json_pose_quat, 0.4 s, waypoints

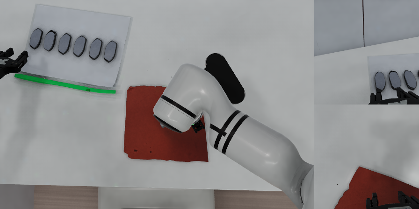R 323 -166 94, 0 0 -100, -85 -52 0, 45. L 480 312 83, 67 -13 -74, -19 -98 0, 37. Camera 282 -191 843, 9 14 -99, 3 -99 -14
{"right": {"position": [0.323, -0.166, 0.094], "rotation": [0.001, 0.872, -0.490, 0.002], "gripper": 0.045}, "left": {"position": [0.480, 0.312, 0.083], "rotation": [0.036, 0.927, -0.089, 0.362], "gripper": 0.037}}

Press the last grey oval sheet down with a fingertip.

{"right": {"rotation": [0.000, 0.872, -0.490, 0.002], "gripper": 0.046}, "left": {"position": [0.479, 0.314, 0.091], "rotation": [0.034, 0.926, -0.086, 0.365], "gripper": 0.036}}
